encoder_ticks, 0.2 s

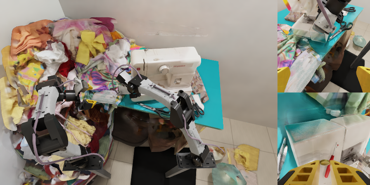R joints 49 129 118 -60 27 -51, 394 25 123, 53 -7 -85, 85 11 52, 13. L joints 19 87 70 -71 64 87, 297 258 218, 32 -84 -45, -93 -36 1, 93. Camera -140 27 888, 56 -2 -83, -2 -100 2
2600,3518,3395,1364,2351,1469,13,2268,3033,2844,1235,2775,3036,93

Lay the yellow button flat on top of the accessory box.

2602,3515,3394,1383,2361,1478,0,2268,3033,2844,1235,2775,3036,94
